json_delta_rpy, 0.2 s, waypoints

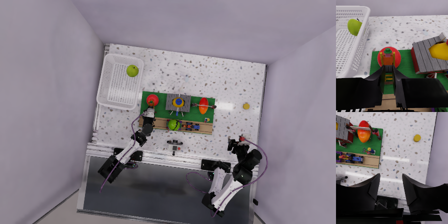R 207 -337 236, 74 12 -66, 15 -99 -1, 56. L 340 180 108, 96 -1 -27, -1 -100 -2, 17. Camera 274 52 1429, 4 1 -100, 13 -99 -1

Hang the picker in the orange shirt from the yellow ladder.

{"right": {"position": {"x": -0.1, "y": 0.4, "z": 0.6}, "rotation": {"roll": 0.3, "pitch": 0.3, "yaw": -0.1}, "grip": 0.64}, "left": {"position": {"x": -1.4, "y": 1.8, "z": -3.0}, "rotation": {"roll": -0.6, "pitch": -0.4, "yaw": 1.1}, "grip": 0.03}}
